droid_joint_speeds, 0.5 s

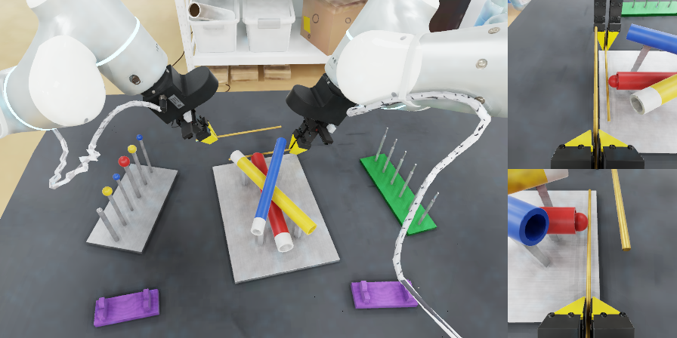R joints 17 -61 -5 77 -14 37 -74, 728 -76 33, -9 46 -88, 98 19 0, 3. L joints 11 -51 -13 80 37 39 59, 712 107 88, 10 -47 -88, -98 -19 -1, 4. Camera 183 23 592, 66 -1 -75, -2 -100 -1

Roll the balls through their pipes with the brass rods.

[0.00, 0.00, 0.00, 0.00, 0.00, 0.00, 0.00, 1.00, 0.04, -0.06, 0.02, 0.00, 0.02, 0.07, 0.02, 1.00]
